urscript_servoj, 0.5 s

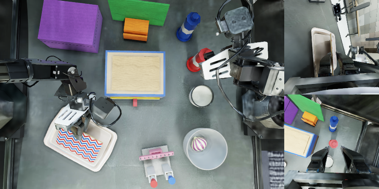R joints -11 -21 37 -30 64 72, 152 -217 183, 48 10 -87, 31 -95 6, 36. L joints 19 14 39 -56 70 70, -81 174 66, -82 -4 -57, -55 30 78, 17. Camera -5 -1 700, 8 -3 -100, 0 -100 3
servoj([-0.1936, -0.3586, 0.6465, -0.5299, 1.1133, 1.2588]) # right
rq_move(107) # right
servoj([0.3376, 0.2423, 0.6889, -0.9825, 1.2300, 1.2287]) # left
rq_move(185) # left

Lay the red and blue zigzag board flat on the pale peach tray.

rq_move(106) # right
servoj([0.3641, 0.2906, 0.6719, -0.9368, 1.1348, 1.2870]) # left
rq_move(117) # left
